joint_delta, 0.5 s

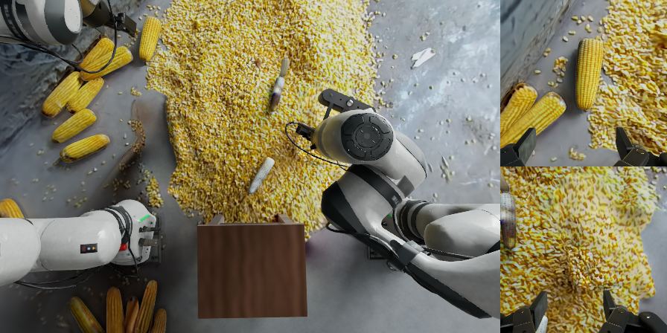R joints 10 -29 49 -148 15 129 71, 242 -137 233, 16 -8 -98, -42 -91 0, 66. L joints 0 8 -4 -127 -1 144 5, 584 437 188, 16 -3 -99, -15 -99 0, 89. Camera 127 61 930, 6 -2 -100, -2 -100 1

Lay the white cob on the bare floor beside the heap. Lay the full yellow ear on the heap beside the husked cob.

R296658827608366540795501 L480698499698529436488500
